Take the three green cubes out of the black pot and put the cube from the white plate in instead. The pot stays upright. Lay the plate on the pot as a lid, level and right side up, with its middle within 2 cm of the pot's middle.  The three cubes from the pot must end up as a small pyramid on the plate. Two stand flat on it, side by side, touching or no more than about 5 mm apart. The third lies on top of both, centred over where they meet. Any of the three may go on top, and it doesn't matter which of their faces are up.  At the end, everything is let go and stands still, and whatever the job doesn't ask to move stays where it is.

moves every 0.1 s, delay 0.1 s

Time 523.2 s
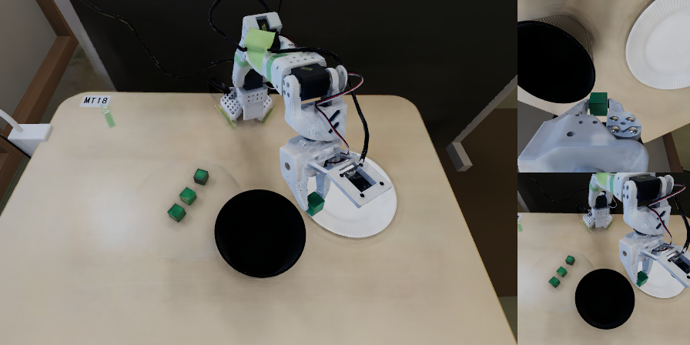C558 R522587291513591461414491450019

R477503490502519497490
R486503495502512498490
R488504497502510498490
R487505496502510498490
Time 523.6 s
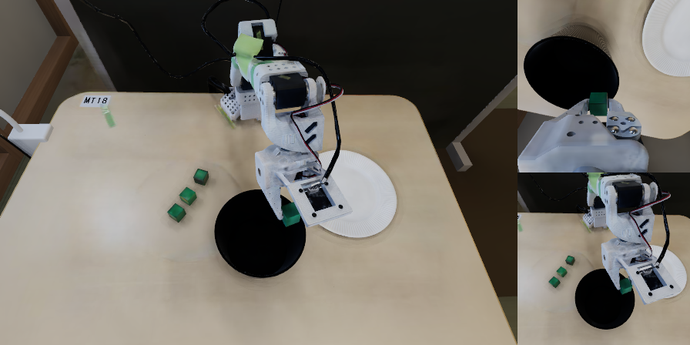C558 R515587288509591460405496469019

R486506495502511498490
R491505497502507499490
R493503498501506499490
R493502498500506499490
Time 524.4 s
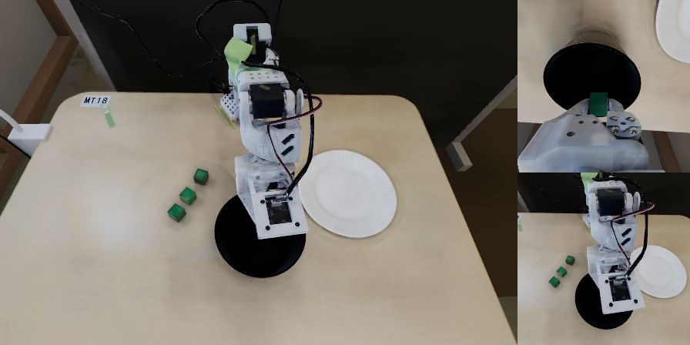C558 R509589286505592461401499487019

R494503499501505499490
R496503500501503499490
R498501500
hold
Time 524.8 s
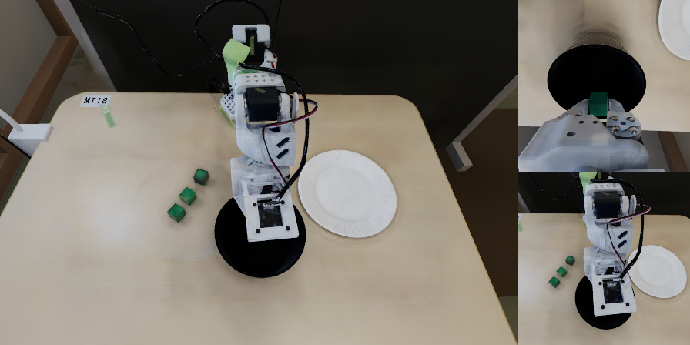C558 R507590285504592461400500490019

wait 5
R500509500502500500490
R500518501504500500490
R500528502507500501490
R500529502507501501490
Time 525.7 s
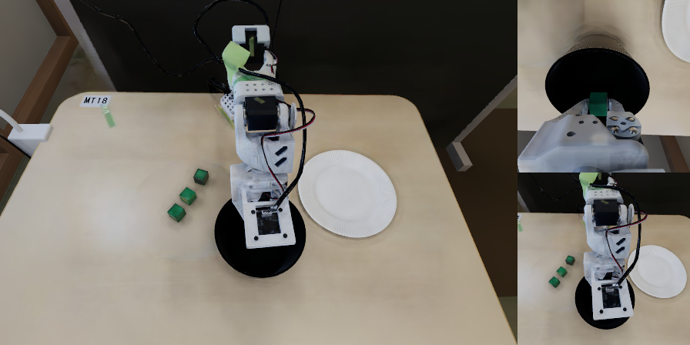C558 R507594285503593464400500491019

R500525501506501500490
R499520501504500500490
R500517501503500500490
R500514501503500500490
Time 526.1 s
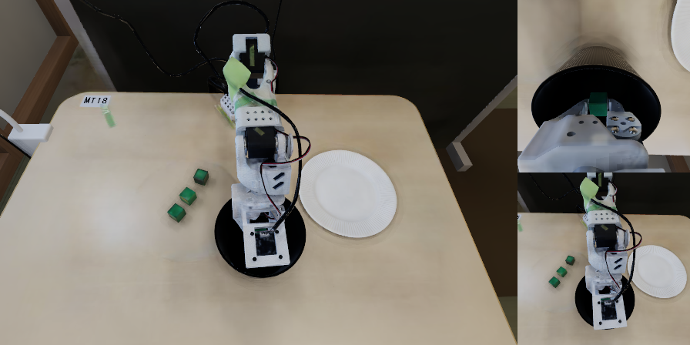C558 R507603285503595469400500492019

R500512501
R500510501
R500508501
R500508501
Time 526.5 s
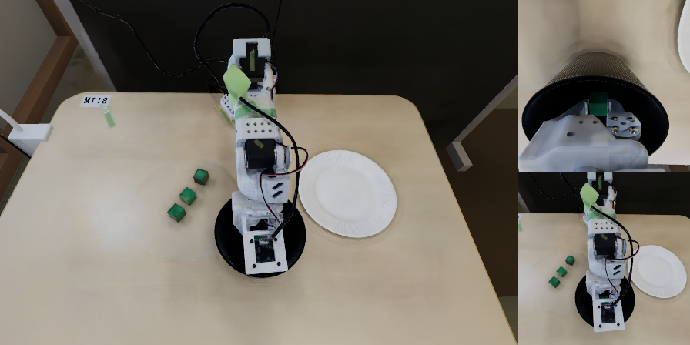C558 R507607285503596471400500492019

R500509501
R500509502
R500505501
R500502501
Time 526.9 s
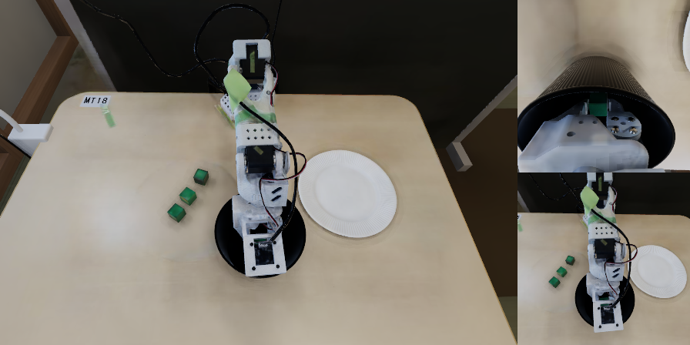C558 R507610285503596471400500492019

hold
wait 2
R500502500501500500514
R500502501501500500512
R498498500500501500509
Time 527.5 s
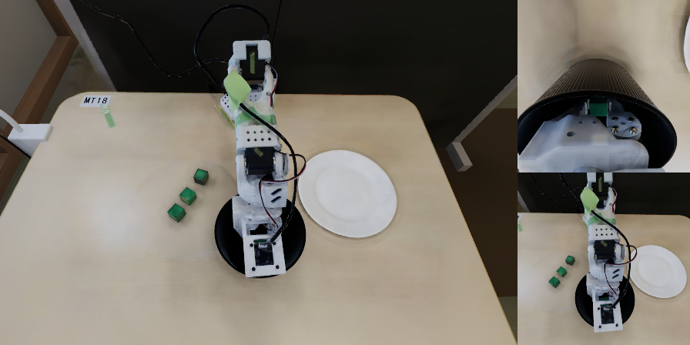C558 R507611285502596472400500492023

R497492497498501500500
R501480498497499500500
R507471500497496500500
R506456498492496500500
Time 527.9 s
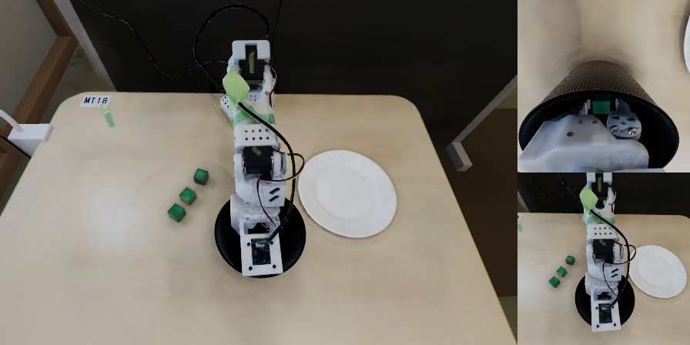C558 R506608286502596474400500493028

R503447498488498499500
R511453506489504495495
R520464515492509491495
R526481522494510489500
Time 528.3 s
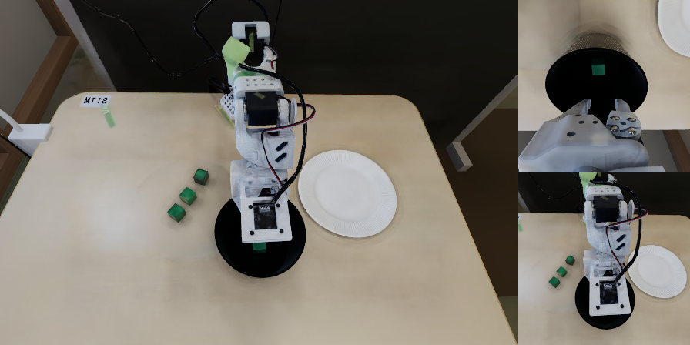C558 R508590286505591459400504497026

R526495525496510488500
R524503526497510487500
R522506526497510486500
R520510527498509486500
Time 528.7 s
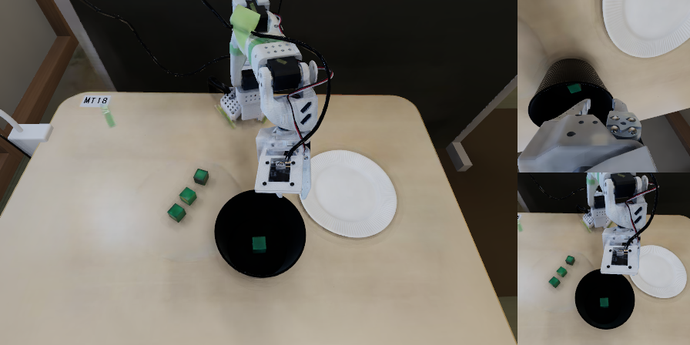C558 R518589296513589456403522515024

R519511528498509486500
R516511528499508485500
R515511527500508485500
R513511527501508485500
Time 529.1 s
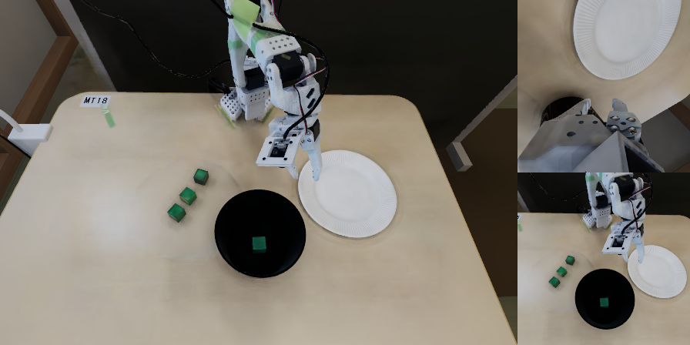C558 R524595307524585452414541530024

R511511527502507485500
R509511526502507485500
R507510524502506486500
R505506516501502491500
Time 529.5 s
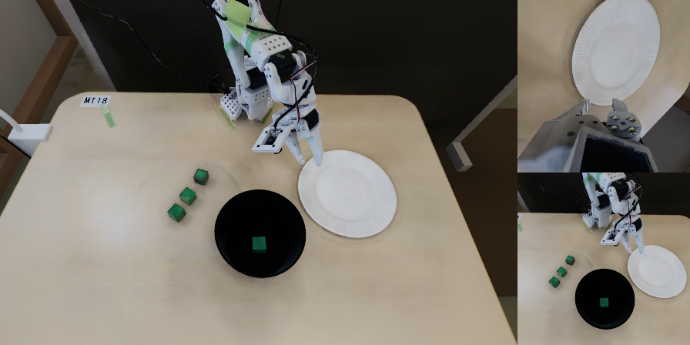C558 R528600318535581452429556542024

R504504512501502493500
R503505513503503492500
R502506512502502493500
R502504510501501495500
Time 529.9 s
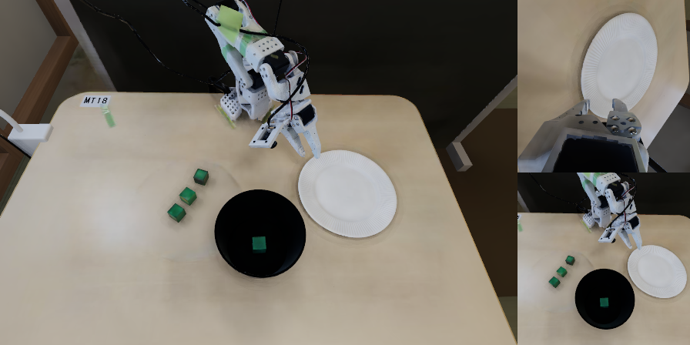C558 R529603323541578453438561548024

R502503509502501496500
R502502507501501496500
R501504507502501496500
R501503507501500496500
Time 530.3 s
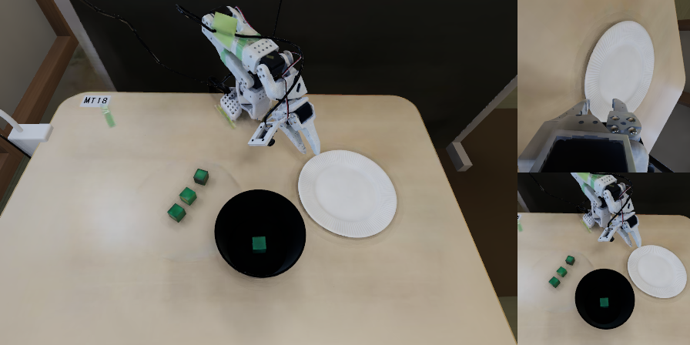C558 R529604326545576453444565551024

R501502507501500497500
R502502506501500497500
R502501504
R501500502
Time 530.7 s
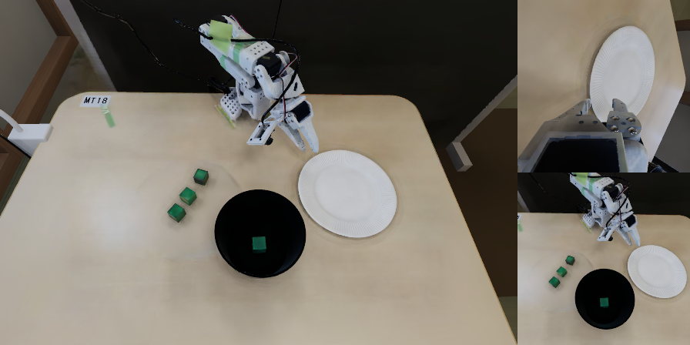C558 R529605328548575454448567553024

hold
hold
R502509500501499502500
R504517499503498504500
R505518497502498504500
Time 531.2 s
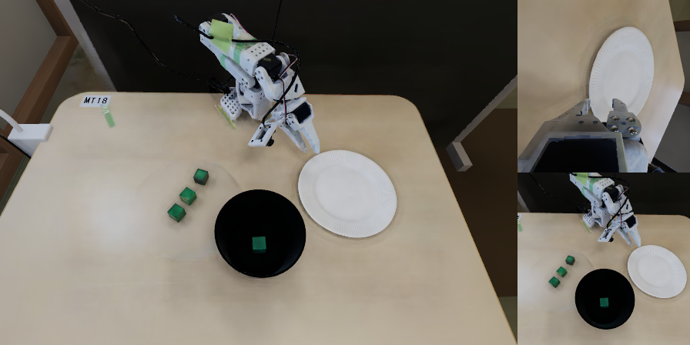C558 R530606327548574454447567553024

R506513496500498502500
R507506494497498498500
R507503494496499497500
R507500495496499496500
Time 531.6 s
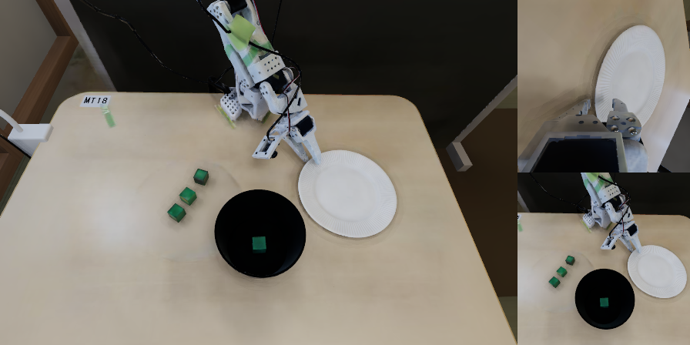C558 R532611325548574454447567552024

R506500496497499497500
R503501499499499499475
R502501500500499500475
R501500501500499500486
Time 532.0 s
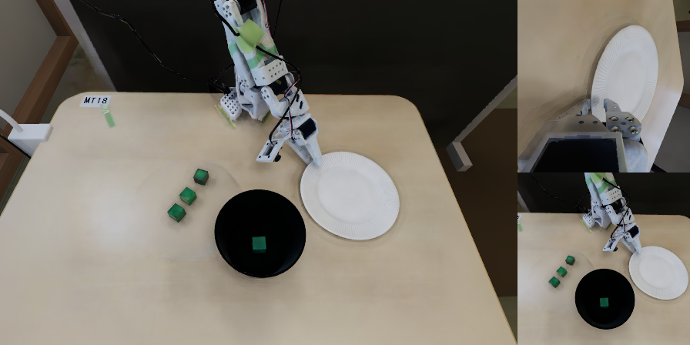C558 R534611324551570451450571549010

R500501501500499501495
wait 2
R500493502498499499496
R498485503497499498496
R502472499495500495496
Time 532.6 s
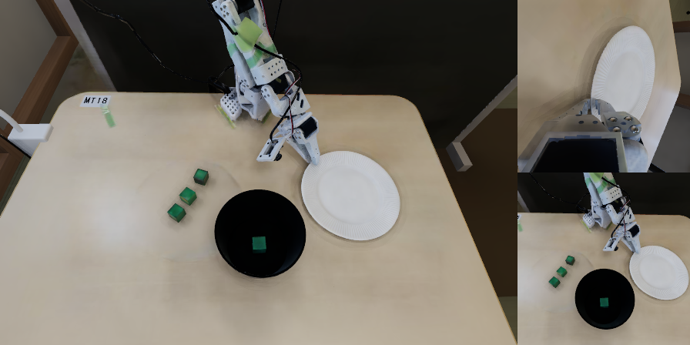C558 R534609324552569450450572548004

R503468497495500494496
R503461497495500496497
R502456498497499497497
R500460499498500498498
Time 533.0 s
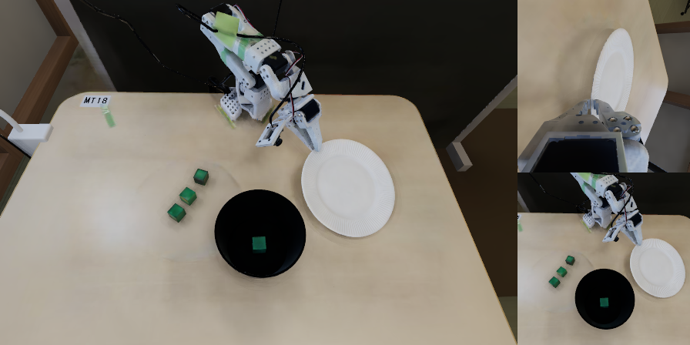C558 R534598324553568450451573548002

R500467500499499500498
R500475500
R500481500499500500498
R500492500
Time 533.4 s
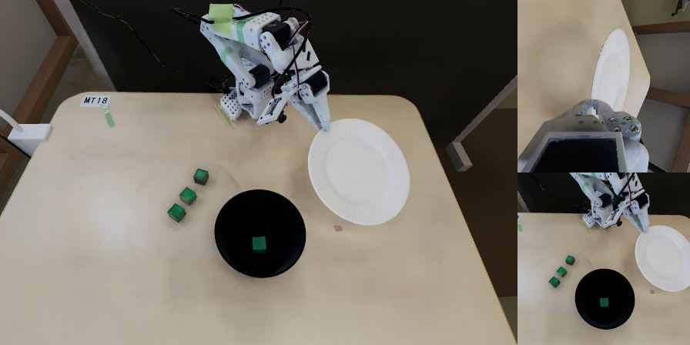C558 R534586324554567449453575547002

R501496500
R500499500
hold
hold
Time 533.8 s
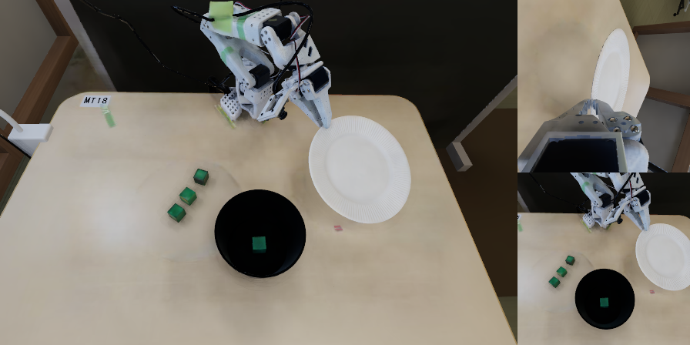C558 R534585324554567449452574547002

R498499495497503498498
R495499490495506496498
R493498486492508493498
R491497482490510491498
R488496481489512491498
R486496480488512492498
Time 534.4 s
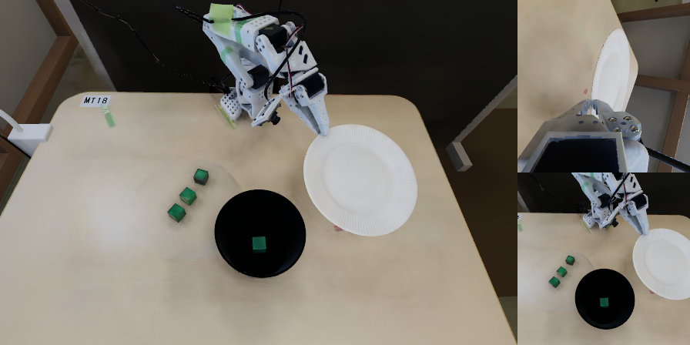C558 R531584319554557437464582544002

R481496480489514493498
R477497480491516495498
R472498482495518498498
R468499485498519499498
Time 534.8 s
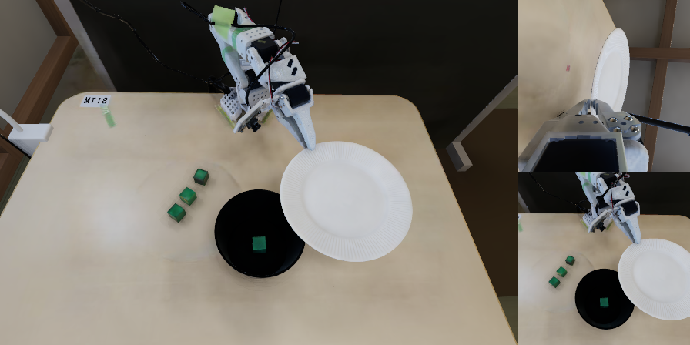C558 R524582311543543421480590538002

R467502488500519500498
R469503492501517501498
R478502495501512501498
R482503496499509500499
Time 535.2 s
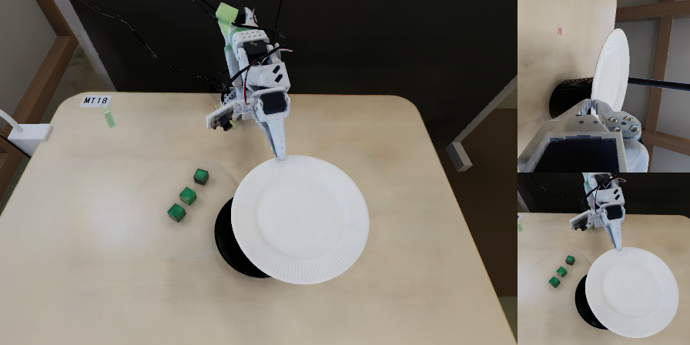C558 R512582306524543413489590541002

R484504496498509500499
R485505497498508500499
R489501497497506500499
R492504499498504500499
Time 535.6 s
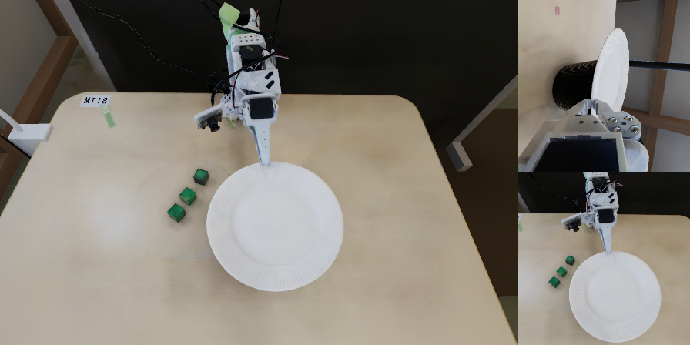C558 R507585305515543411493590543002

R494505499499503500499
R495507499
R495506499499502500499
R495507499500503500499
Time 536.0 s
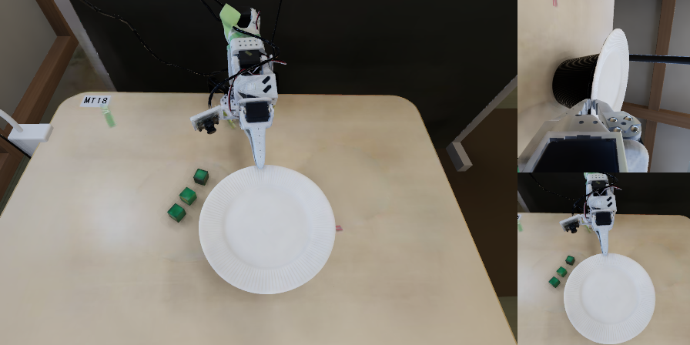C558 R505586305512542410494591541002

R496506499
R497504500
R498502500
R498501500
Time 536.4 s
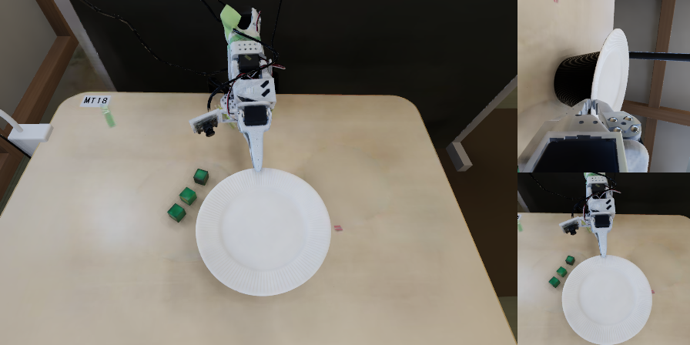C558 R504587304511541409495591540002

R498501500
R498501500
hold
hold
hold
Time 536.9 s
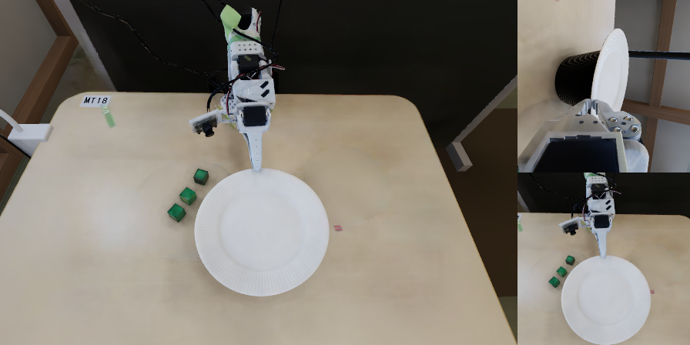C558 R504588304511541409495591541002

hold
R500502499
R500503499
R500506500501500500521
R500506500501500500521
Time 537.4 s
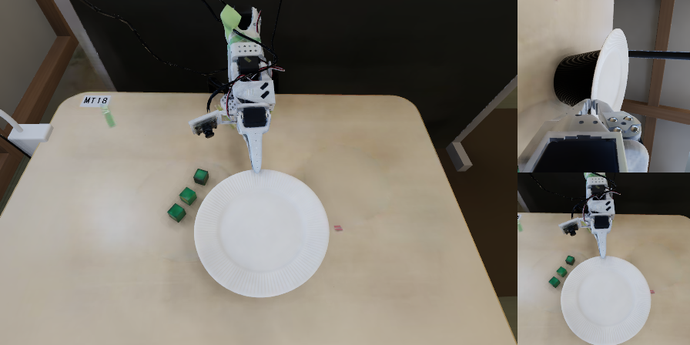C558 R504588304511540409495592540003

R499506502502500500516
R499505504
R498503511503500502500
R497501517506499503500
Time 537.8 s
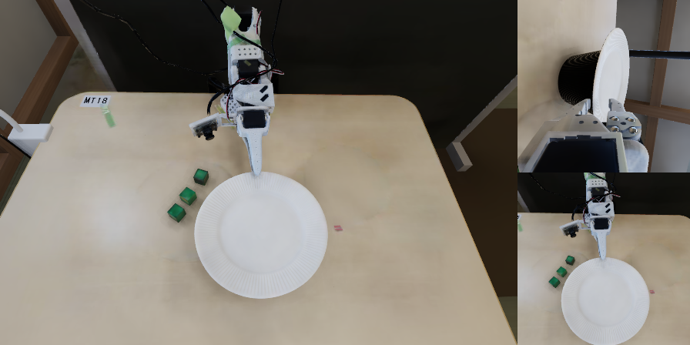C558 R504590305510542410495591542020

R494497511503498509500
R492496505500497514500
R490503503504497516500
R490506503505497517500
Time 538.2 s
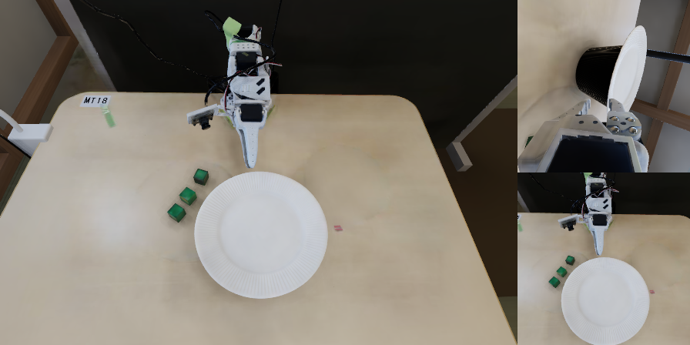C558 R501592310505550413480585548020

R490506503506496517500
R489507503507496517500
R489507503507496516505
R490507503507496516505
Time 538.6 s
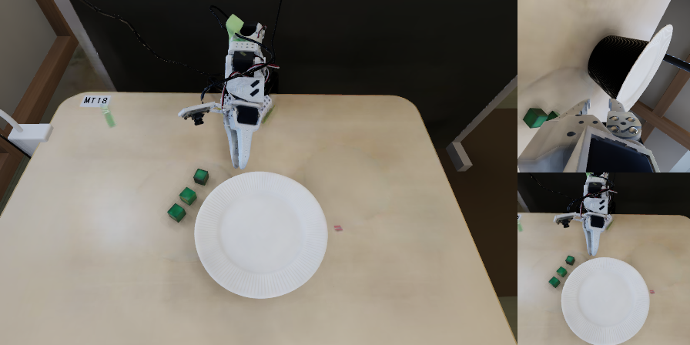C558 R497594310497556417457574551021

R490505503507495516500
R490504502506495516500
R490505503507494515508
R490506504509494515508
